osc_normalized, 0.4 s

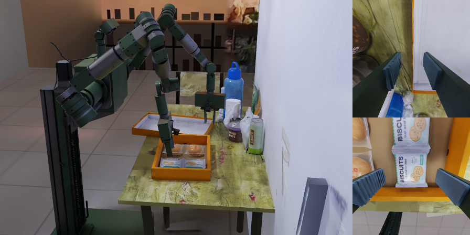R 322 -145 87, 17 0 -98, 4 -100 1, 86. L 481 269 71, 0 -1 -100, -98 18 0, 37. Camera 516 -1777 835, -10 93 -34, 99 10 0

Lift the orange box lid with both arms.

[0.000, 0.000, 0.000, 0.000, 0.000, 0.000, -1.00, 0.002, 0.005, -0.040, 0.000, -0.001, 0.001, 0.15]
